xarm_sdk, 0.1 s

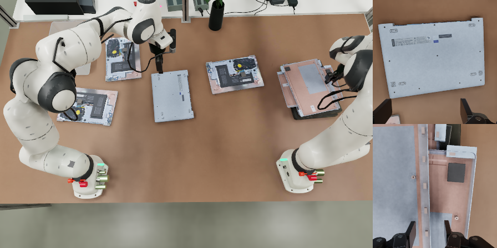R 433 -788 107, -2 2 -100, 18 -98 -2, 42. L 478 142 234, -20 0 -98, -98 -2 20, 89. Camera -151 20 1221, 31 0 -95, -3 -100 -1
right.set_servo_cartesian([433.0, -787.8, 107.2, -178.7, 1.2, 10.7])
right.set_gripper_position(402)
left.set_servo_cartesian([478.2, 141.6, 233.7, 168.2, 0.0, -89.1])
left.set_gripper_position(850)

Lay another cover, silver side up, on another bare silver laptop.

right.set_servo_cartesian([435.0, -785.5, 96.0, -179.9, 0.1, 11.1])
right.set_gripper_position(400)
left.set_servo_cartesian([478.2, 141.6, 233.7, 168.2, 0.1, -89.1])
left.set_gripper_position(844)
